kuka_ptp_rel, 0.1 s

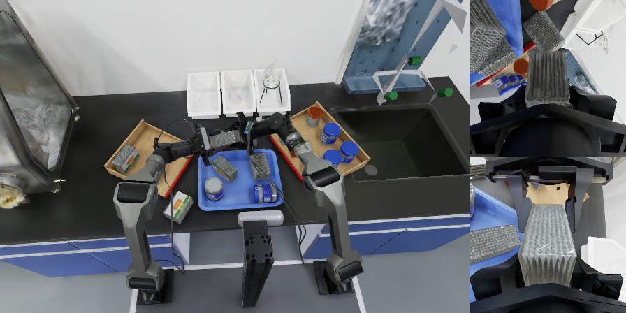R joints 20 131 -115 51 54 60, 487 25 166, 24 75 -62, 79 22 57, 46. L joints -6 118 -76 86 -54 -22, 470 71 173, 43 -85 -30, 80 20 56, 45. Camera -174 33 1032, 55 -2 -83, -5 -100 -1

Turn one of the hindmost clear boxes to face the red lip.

R: PTP_REL {A1 0.00, A2 -0.03, A3 0.05, A4 0.00, A5 -0.05, A6 -0.11}
R: GRIP(32.8)
L: PTP_REL {A1 0.04, A2 0.04, A3 -0.03, A4 0.02, A5 -0.03, A6 -0.08}
L: GRIP(28.3)
